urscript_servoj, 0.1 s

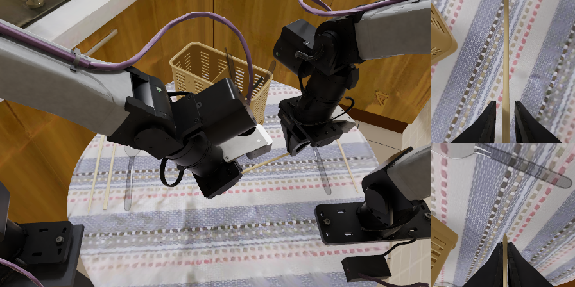R joints 32 73 38 -54 -10 100, 140 -192 73, -7 15 -99, -93 -37 1, 4. L joints -79 97 54 -20 -6 -10, 89 -64 77, 18 -43 -88, -93 -37 -1, 18. Camera -191 -21 553, 59 -4 -80, -7 -100 0
servoj([0.5524, 1.2713, 0.6624, -0.9459, -0.1686, 1.7398]) # right
rq_move(244) # right
servoj([-1.3782, 1.6960, 0.9501, -0.3474, -0.0989, -0.1669]) # left
rq_move(203) # left

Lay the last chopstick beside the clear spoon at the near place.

servoj([0.4995, 1.3009, 0.6783, -0.9465, -0.1605, 1.5899]) # right
rq_move(255) # right
servoj([-1.3084, 1.5059, 0.9280, -0.5569, -0.0635, -0.2415]) # left
rq_move(169) # left
